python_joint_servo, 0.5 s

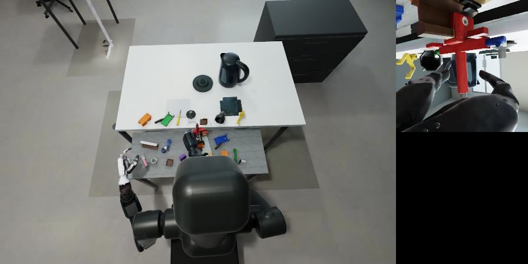R joints -34 2 56 11 -137 5 41, 488 53 57, 82 -48 -32, 53 85 6, 41, tips -1 96 168, -4 158 182, -10 98 117, -31 99 119, -48 100 120. L joints 11 19 28 -18 -10 -6 -9, 333 374 161, 71 -71 0, 64 64 42, 45, tips -8 107 159, -6 174 167, 8 110 110, 33 113 109, 41 114 111. Camera 40 24 1092, 40 1 -92, -2 -100 -2
right.servo_j([-0.597, 0.029, 0.970, 0.184, -2.391, 0.083, 0.712])
right.gripper.move(0.041)
right.move_thumb(-0.001, 0.096, 0.168)
right.move_index(-0.004, 0.158, 0.182)
right.move_middle(-0.010, 0.098, 0.117)
right.move_ring(-0.031, 0.099, 0.119)
right.move_little(-0.048, 0.100, 0.120)
left.servo_j([0.197, 0.328, 0.481, -0.306, -0.176, -0.112, -0.150])
left.gripper.move(0.045)
left.move_thumb(-0.008, 0.107, 0.159)
left.move_index(-0.006, 0.174, 0.167)
left.move_middle(0.008, 0.110, 0.110)
left.move_ring(0.033, 0.113, 0.109)
left.move_little(0.041, 0.114, 0.111)

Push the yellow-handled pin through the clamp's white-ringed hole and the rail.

right.servo_j([-0.503, -0.092, 0.890, -0.206, -2.251, 0.035, 0.784])
right.gripper.move(0.048)
right.move_thumb(0.000, 0.097, 0.168)
right.move_index(-0.004, 0.157, 0.182)
left.servo_j([0.038, 0.365, 0.373, -0.295, 0.064, -0.019, -0.134])
left.gripper.move(0.050)
